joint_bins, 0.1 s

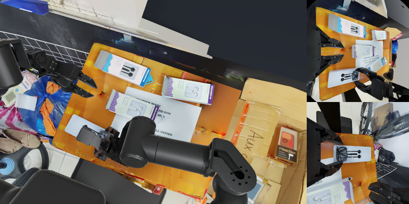R joints -82 -28 96 -130 -99 58 -27, 223 80 13, 0 44 -90, 100 0 0, 72. L joints -78 81 -86 -127 41 34 -48, 365 196 70, 5 -57 -82, -100 -9 0, 28. Camera 246 -118 1001, 19 9 -98, 44 -90 0

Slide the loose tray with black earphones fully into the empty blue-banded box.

124 128 125 127 120 130 126 135 128 128 128 128 128 128 128 66
